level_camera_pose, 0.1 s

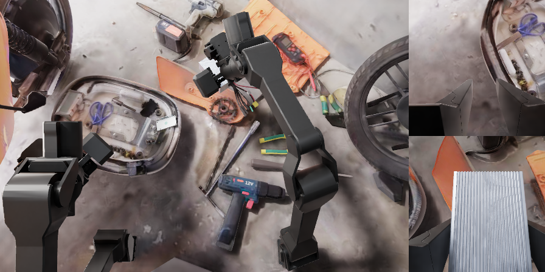R 35 669 430, -32 85 42, 80 1 59, 60. L -293 599 137, -38 87 33, 66 -1 76, 24. Camera 853, -1 94 34, 100 1 0
R509667357468585542580501559060 L427650284462587533566499576024

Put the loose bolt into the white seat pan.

R479671351457584532560500580019 L427650284462587533566500575024
